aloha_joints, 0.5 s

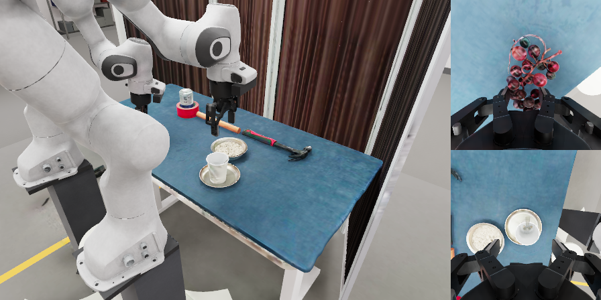R joints 8 -32 -5 -163 -4 131 39, 335 -229 206, 0 -1 -100, -98 -21 0, 85. L joints 16 -10 -34 -169 -5 154 -13, 292 179 67, -9 9 -99, -71 -71 0, 47. Camera -219 -770 640, 60 58 -55, 69 -72 0
[0.278, -0.168, -0.593, -2.950, -0.091, 2.695, -0.222, 0.55, 0.148, -0.551, -0.089, -2.842, -0.068, 2.293, 0.686, 1.00]

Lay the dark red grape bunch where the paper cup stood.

[0.295, -0.131, -0.603, -2.914, -0.055, 2.694, -0.276, 0.08, 0.148, -0.551, -0.089, -2.842, -0.068, 2.293, 0.686, 1.00]
